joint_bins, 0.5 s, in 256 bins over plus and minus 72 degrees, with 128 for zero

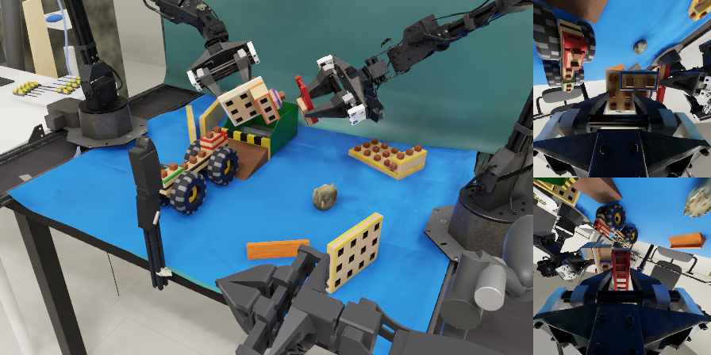R joints -31 -7 41 78 61 35, 19 -96 199, -58 70 -43, -54 -72 -45, 31. L joints 13 -7 31 -54 40 -71, -12 50 201, -38 -66 -65, 57 -72 39, 45. Camera -777 -448 546, 75 42 -51, 49 -87 0

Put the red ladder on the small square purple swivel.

128 128 128 128 128 128 0 128 128 129 127 127 129 0
